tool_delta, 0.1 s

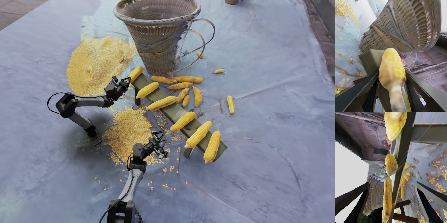R -21 830 362, 76 3 65, 5 99 -11, 95. L -298 835 833, 46 -4 89, 36 -91 -23, 53. Camera 1102, 0 84 55, 100 0 0

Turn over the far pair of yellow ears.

R500500500500500500501 L503508501500500502459
